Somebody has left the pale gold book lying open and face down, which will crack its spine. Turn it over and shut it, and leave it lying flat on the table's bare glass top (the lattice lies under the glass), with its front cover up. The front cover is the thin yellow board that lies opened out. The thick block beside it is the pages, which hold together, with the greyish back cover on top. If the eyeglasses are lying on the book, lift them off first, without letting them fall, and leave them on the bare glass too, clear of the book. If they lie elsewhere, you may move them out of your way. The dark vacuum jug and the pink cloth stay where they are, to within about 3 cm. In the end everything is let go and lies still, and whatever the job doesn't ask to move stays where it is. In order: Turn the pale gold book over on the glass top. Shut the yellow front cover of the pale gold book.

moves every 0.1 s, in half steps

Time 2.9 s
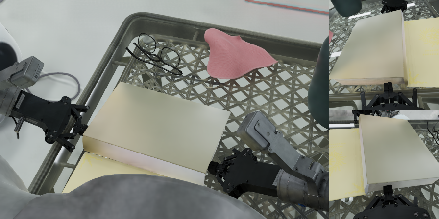C547 R521673372427544552549482585000e544613269 L469673393588545487478517404000e379615335

R476498505 L529494486e495496504
R479496503 L521494488e494494505
R479496501 L517496485
R478498500 L517494485500504496500
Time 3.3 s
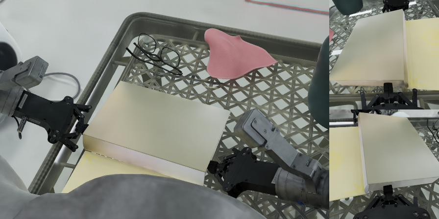C547 R522673372428546552550482585000e546611268 L469673393588546489479517404000e377615336

R479498501 L517494485500504496500
R479496501 L517494485
R478496500 L517494485
R478496500 L517494485
R479496501 L517494485
R478486500 L517484485
R478476500 L516472483
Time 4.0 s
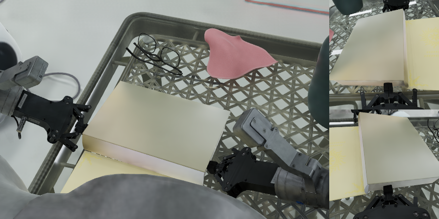C547 R521672372428547551550483585000e546611267 L469673393588546489479516404000e376615335

R478456491510494502500 L513454472507502492500
R479442484517494498500 L509438463516500488500
R473436462522492496500e526470434 L500434436519500489500
R466432443524490495500e526462421 L492430419522500490500
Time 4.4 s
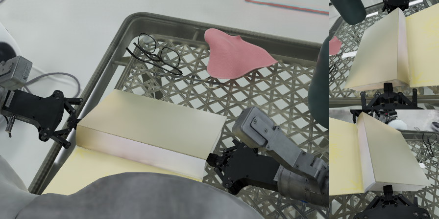C547 R521663369429543555548473584000e549608260 L468664389590544495482526405000e367615329

R463436423522490494500 L486430402522500490500
R462434416522492496500 L483430395521500488500
R463436414521492497500 L484432392519500489500
R463440414520492495500 L483432395520500490500
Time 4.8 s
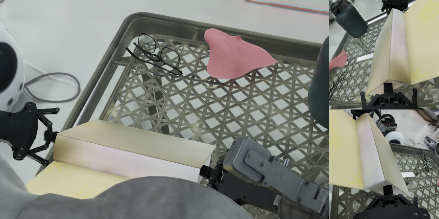C547 R515649353428538559542456579000e553596240 L462650370592539506487544411000e348610311

R467444427518492496500 L485434409518500491500
R470448439516492497500 L489440421515502490500
R479468466511494499500 L499460452510502493500
R486488485 L506482475
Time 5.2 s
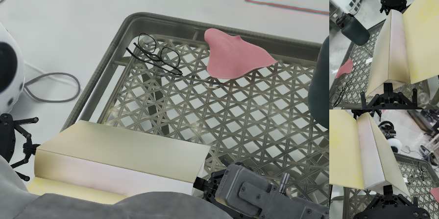C547 R512641343428535560538448577000e553588231 L459642359593536510489552415000e338603303

R488494494 L510488489
R489492496 L511486490
R490492498 L510486489e498496505
R488492499 L508486489e498496505
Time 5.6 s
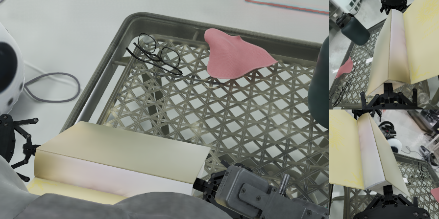C547 R512641343427535559538448577000e553588230 L459643359593536511489552415000e338602303

R488492499 L509486491
R490494498 L511486490
R490494498 L511486490
R488496497487498506500 L511490490484502499500
R486500498472498511500 L510492489469502504500
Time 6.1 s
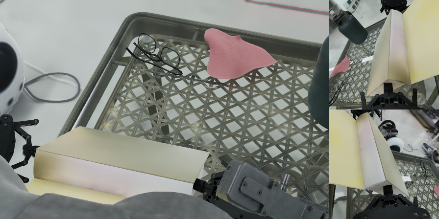C547 R512642343427537557540455580000e555587231 L458643359592538508489545411000e338602305

R483498497466498512500 L509492491465504506500
R482498495466498512500 L511492490467504505500
R481498493466498512500 L511492490467504505500
R481498493467498514500 L511492490465504506500
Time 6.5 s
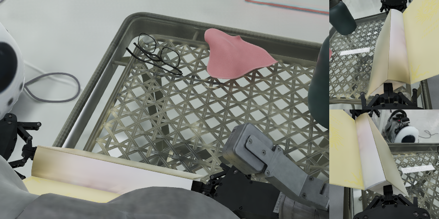C547 R512644342425546547543481588000e559583237 L458645358589546496486519403000e340603309

R481498493467498514500 L510492489465504506500
R483498493467498514500 L511492486465502506500
R483494493469498513500 L511490486465502506500
R481492493468498516500 L511488486464504504500
